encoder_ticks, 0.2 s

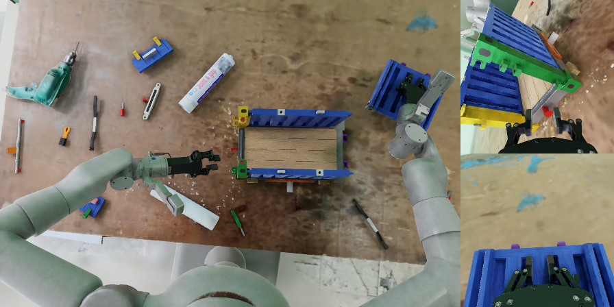R joints 81 51 -108 -65 110 1 -26, 686 -448 99, 84 -24 -49, -27 -96 0, 22. L joints -89 70 128 -109 -2 -32 4, 352 95 106, 26 -91 -33, -60 11 -79, 31. Camera 265 32 1150, 12 2 -99, 16 -99 0
2971,2632,819,1306,3300,2055,1750,22,1040,2839,3506,810,2026,1685,2098,31

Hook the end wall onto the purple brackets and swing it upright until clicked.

2972,2635,818,1304,3297,2056,1751,0,1040,2839,3506,810,2026,1685,2098,32
